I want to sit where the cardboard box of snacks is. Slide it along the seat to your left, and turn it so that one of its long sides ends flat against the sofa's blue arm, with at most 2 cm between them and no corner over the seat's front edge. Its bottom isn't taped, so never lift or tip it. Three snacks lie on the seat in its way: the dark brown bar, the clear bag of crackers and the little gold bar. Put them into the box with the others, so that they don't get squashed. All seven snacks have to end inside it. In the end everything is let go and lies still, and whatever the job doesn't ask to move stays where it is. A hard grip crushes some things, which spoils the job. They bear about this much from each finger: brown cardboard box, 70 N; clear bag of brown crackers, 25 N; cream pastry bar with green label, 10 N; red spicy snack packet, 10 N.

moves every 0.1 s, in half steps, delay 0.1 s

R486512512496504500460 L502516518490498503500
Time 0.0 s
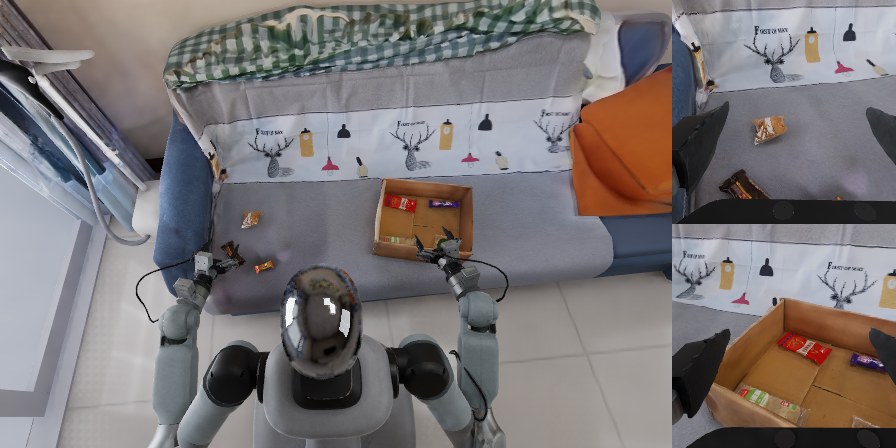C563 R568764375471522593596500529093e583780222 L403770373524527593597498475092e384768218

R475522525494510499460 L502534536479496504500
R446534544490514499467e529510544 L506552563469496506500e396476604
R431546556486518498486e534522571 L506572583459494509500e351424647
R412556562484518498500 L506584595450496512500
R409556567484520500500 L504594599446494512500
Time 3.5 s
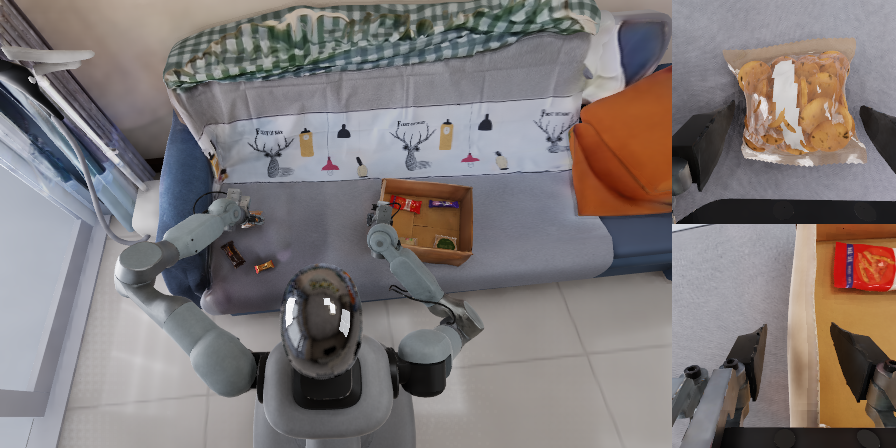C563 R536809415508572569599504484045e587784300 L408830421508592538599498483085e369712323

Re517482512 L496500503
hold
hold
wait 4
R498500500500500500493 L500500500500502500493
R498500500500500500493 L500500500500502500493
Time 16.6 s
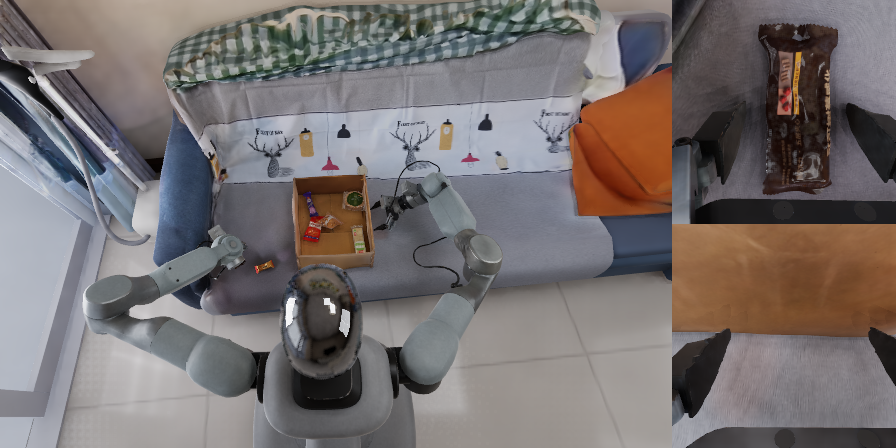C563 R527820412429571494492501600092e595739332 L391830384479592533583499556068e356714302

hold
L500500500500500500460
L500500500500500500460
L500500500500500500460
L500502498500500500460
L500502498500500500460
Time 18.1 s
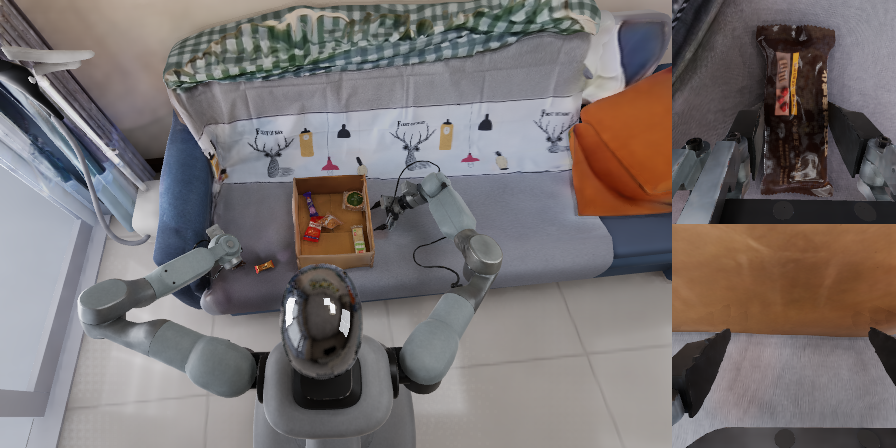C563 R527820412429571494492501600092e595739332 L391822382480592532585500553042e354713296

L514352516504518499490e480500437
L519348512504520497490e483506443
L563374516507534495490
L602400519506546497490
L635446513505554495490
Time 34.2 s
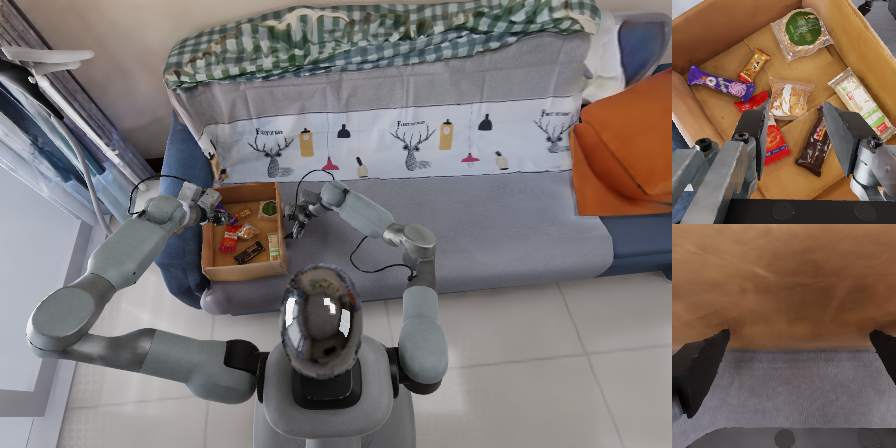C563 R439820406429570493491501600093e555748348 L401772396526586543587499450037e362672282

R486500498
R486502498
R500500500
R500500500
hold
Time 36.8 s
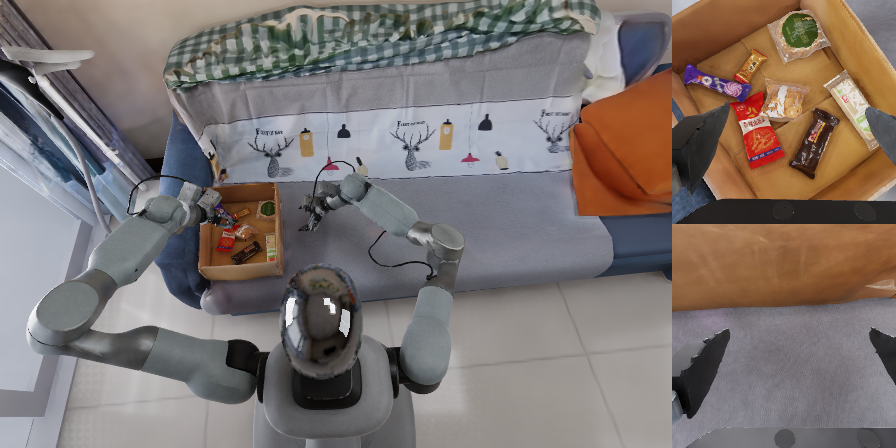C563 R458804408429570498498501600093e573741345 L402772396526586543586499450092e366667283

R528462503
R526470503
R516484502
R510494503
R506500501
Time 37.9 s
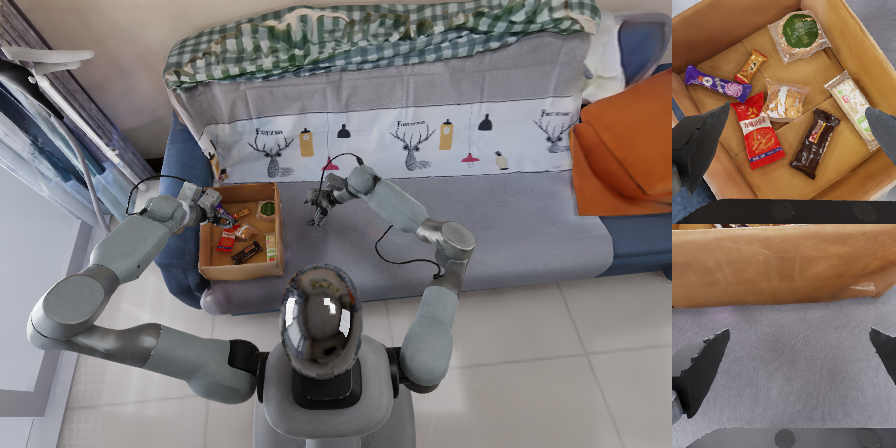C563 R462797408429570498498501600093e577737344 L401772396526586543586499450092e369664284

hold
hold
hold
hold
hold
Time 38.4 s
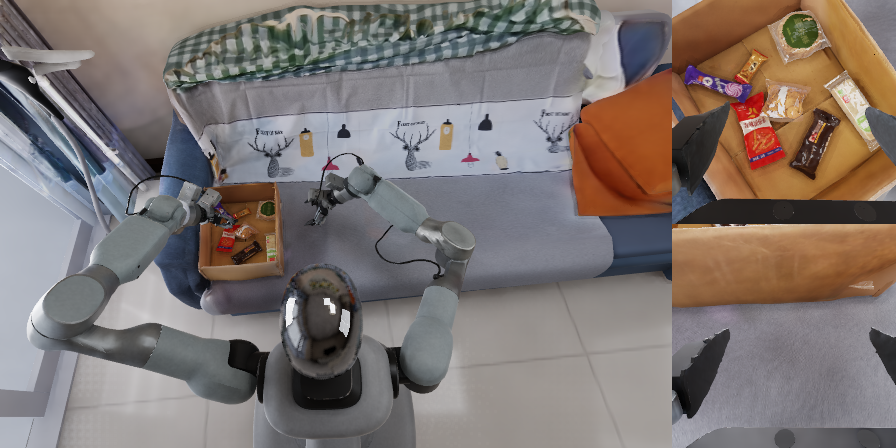C563 R462798409429570498498501600093e577737344 L401772396526586543586499450092e369664284

hold
hold
hold
hold
hold
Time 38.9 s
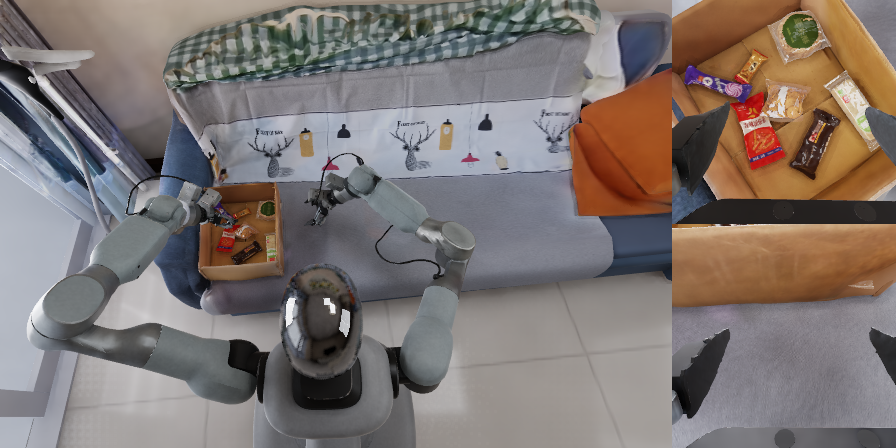C563 R462798409429571498498501600093e577737344 L401772396526586543586499450092e369664284

hold
hold
hold
hold
hold
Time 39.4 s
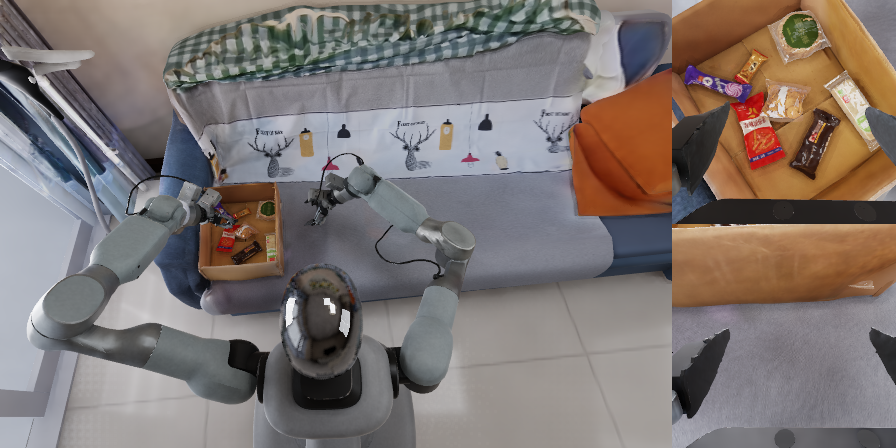C563 R462798409429571498498501600093e577737344 L401772396526586543586499450092e369664284

done
